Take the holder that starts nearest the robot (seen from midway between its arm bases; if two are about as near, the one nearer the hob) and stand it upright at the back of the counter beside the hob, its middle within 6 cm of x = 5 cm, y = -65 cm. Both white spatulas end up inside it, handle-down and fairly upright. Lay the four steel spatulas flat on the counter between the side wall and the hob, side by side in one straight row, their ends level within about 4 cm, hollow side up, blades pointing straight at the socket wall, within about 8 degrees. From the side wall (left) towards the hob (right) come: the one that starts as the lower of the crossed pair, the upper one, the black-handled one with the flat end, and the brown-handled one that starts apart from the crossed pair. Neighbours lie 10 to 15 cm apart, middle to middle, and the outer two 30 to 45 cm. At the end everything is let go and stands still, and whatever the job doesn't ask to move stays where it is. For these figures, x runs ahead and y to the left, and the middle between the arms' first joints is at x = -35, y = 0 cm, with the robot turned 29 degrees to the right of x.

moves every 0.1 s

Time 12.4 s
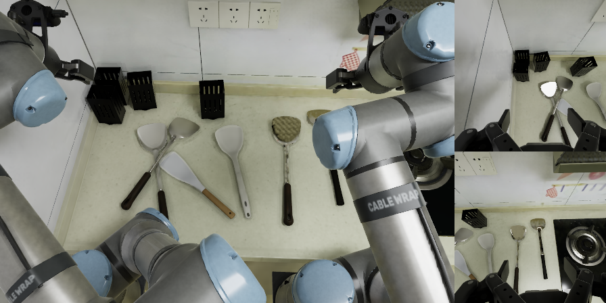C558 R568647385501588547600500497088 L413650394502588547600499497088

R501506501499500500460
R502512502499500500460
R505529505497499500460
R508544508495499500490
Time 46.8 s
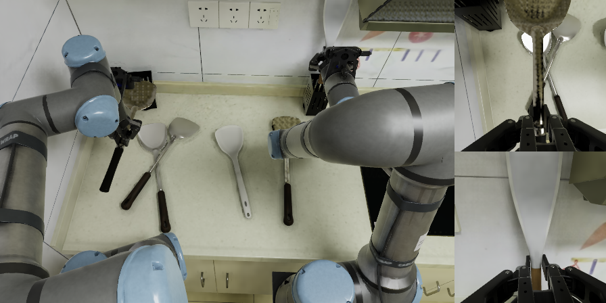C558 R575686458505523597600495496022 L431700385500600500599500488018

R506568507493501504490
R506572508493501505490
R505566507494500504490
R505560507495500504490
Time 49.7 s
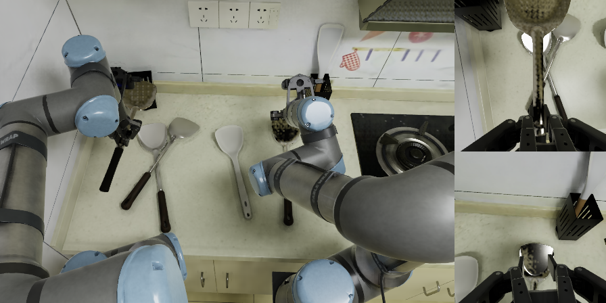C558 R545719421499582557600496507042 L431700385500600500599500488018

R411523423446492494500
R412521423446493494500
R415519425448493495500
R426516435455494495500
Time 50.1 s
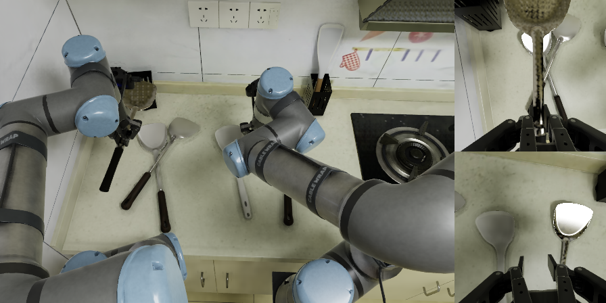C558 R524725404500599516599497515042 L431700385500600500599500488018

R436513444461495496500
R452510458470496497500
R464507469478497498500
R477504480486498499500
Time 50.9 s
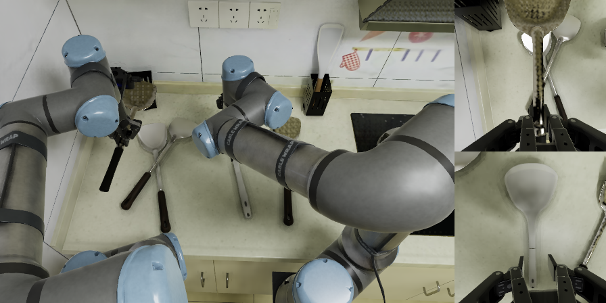C558 R508729391504599483598500520042 L431700385500600500599500488018

R498499500
hold
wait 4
R501506500
R501513500500501500500
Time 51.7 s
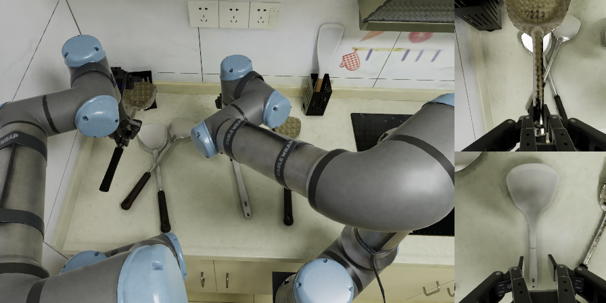C558 R508729391504598483598500521042 L431700385500600500599500488018

R500530501
R500545501500502500500
R500551501
R500552501
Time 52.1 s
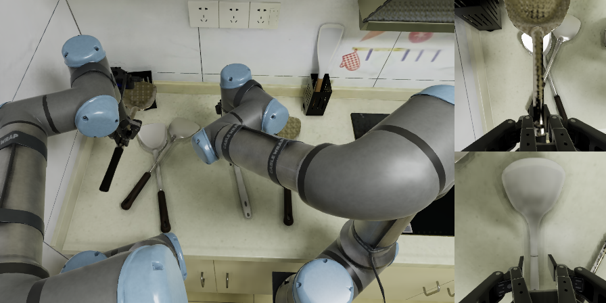C558 R508737391504599483598499520042 L431700385500600500599500488018

R501544500
R501535499
R501525499
R501517499
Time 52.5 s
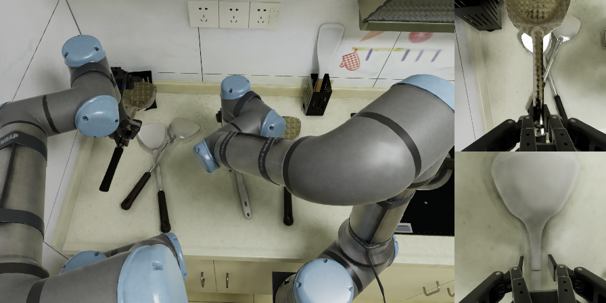C558 R508746391504599483598499519042 L431700385500600500599500488018

R501511499499501500460
R501506499499500500460
R501504499499500500460
R501502499
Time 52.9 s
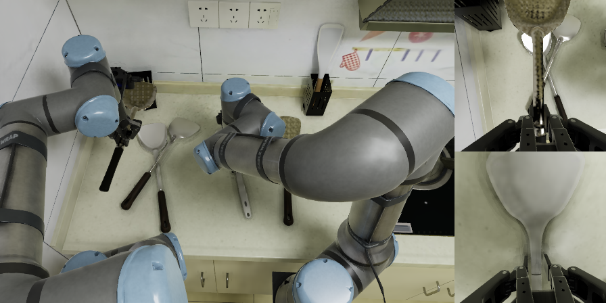C558 R508748391504598483598499519023 L431700385500600500599500488018

R501501499500500501472
R500501499500500501483
R500501499500500500483
R501501499500500500483
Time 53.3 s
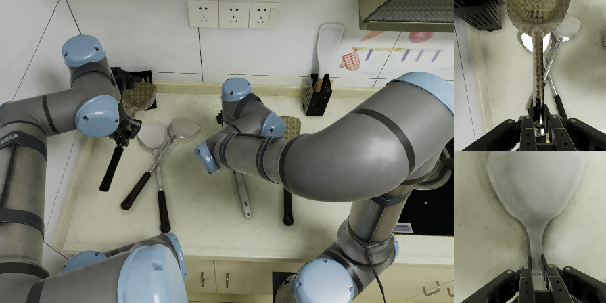C558 R508748391503598483598500519017 L431700385500600500599500488018

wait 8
R501495499
R501489499
R501473500
R501457502501500500490
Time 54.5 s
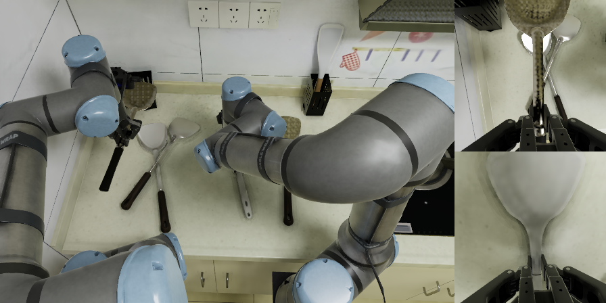C558 R508746391504598482598500519017 L431700385500600500599500488018

R509443511507501500490
R517434518513501500490
R531429532522501500490
R542426543530502500490
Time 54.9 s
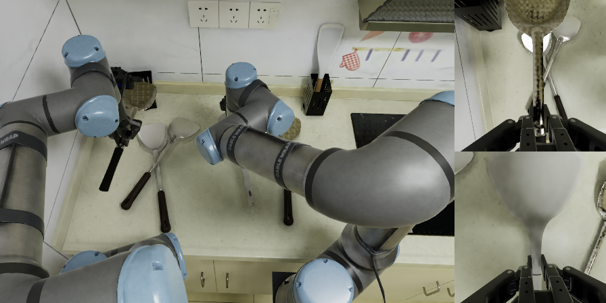C558 R510734394504599489598499518017 L431700385500600500599500488018

R550425552536502500490
R556424557539503500490
R559424559541503500490
R561423560542503500490
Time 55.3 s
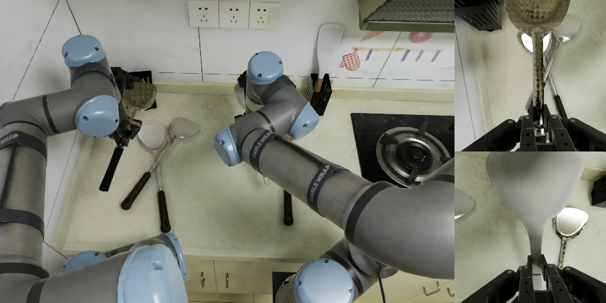C558 R524714409503597523599493515017 L431700385500600500599500488018

R561423561543503500490
R562422561543503500490
R562422561543503500490
R562421560543503499490
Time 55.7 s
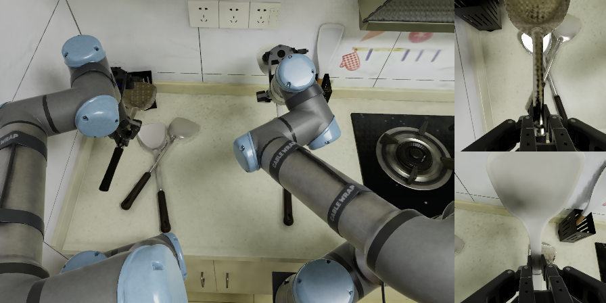C558 R538696424504583555599489510017 L431700385500600500599500488018

R563423559542503499490
R563425559542503499490
R563437558540503499490
R563449558538503499490
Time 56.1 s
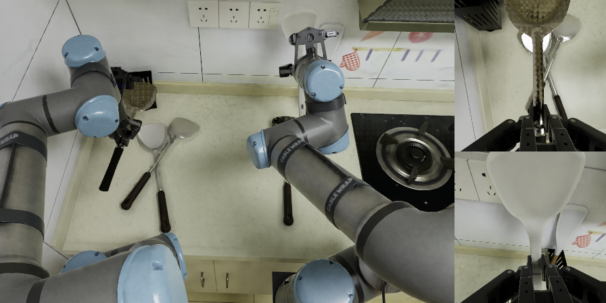C558 R553679439506560580599486503017 L431700385500600500599500488018

R561466555534503500490
R558480552531502500490
R547489542525502500490
R538495533519501499490
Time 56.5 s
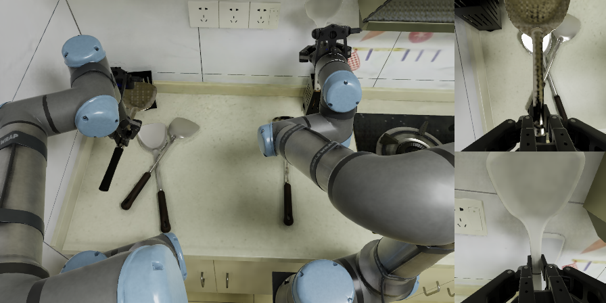C558 R566673451507537593599486498017 L431700385500600500599500488018

R525498521512501499490
R515499512507500499490
R508499506504500500490
R504499503
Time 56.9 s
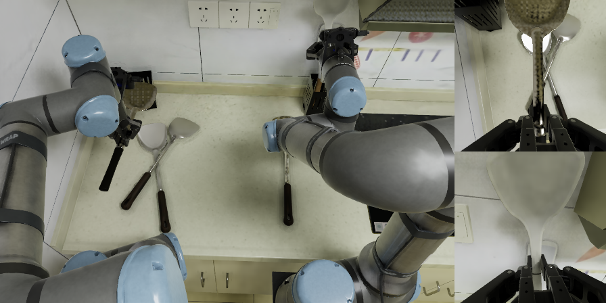C558 R571673455508530595599486496017 L431700385500600500599500488018

R502498501
hold
hold
hold
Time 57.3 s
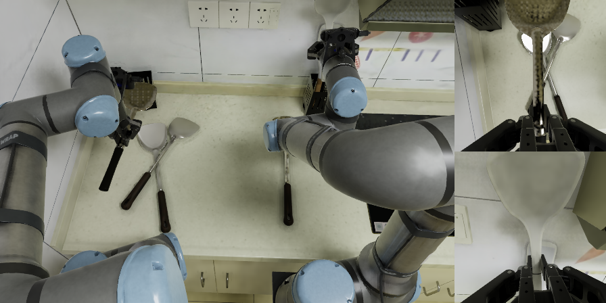C558 R571672456508529595599486496017 L431700385500600500599500488018

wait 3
R500505500
R501509501499500501490
R503523502497500503490
R505537503495500504490
R507551504494501506490
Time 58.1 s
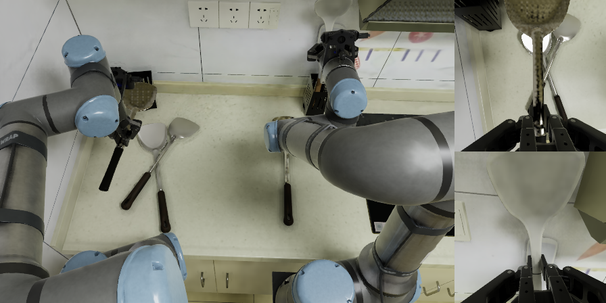C558 R572676456507531595599488496017 L431700385500600500599500488018

R509562504493501507490
R510569505492501508490
R511572505491501508490
R510567504492501507490
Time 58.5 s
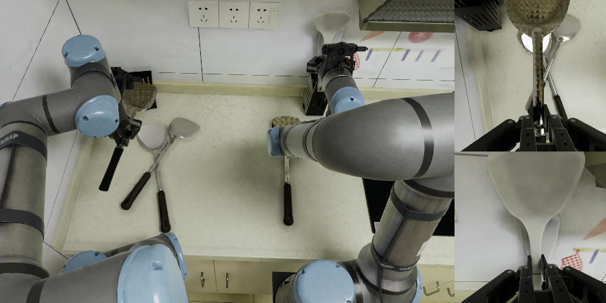C558 R574691458506537593600494496017 L431700385500600500599500488018

R509561504493501506490
R507548503495500504490
R505537502497500503490
R503524501
